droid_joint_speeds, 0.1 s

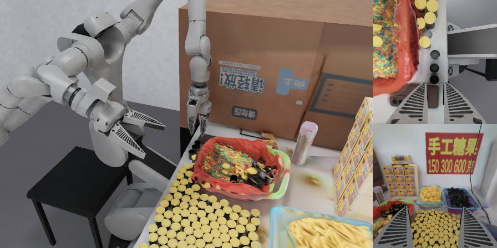R joints -130 -28 99 -168 135 -63 -39, 350 -332 378, 92 1 -38, 0 -100 -1, 119. L joints -56 11 153 -129 -98 27 -13, 339 124 88, -1 -1 -100, -100 1 1, 37. Camera 670 -939 896, -28 78 -56, 94 34 0

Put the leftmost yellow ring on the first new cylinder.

[0.00, 0.00, 0.00, 0.00, 0.00, 0.00, 0.00, 0.01, 0.02, -0.15, -0.14, 0.66, 0.12, 0.11, -0.67, 0.64]
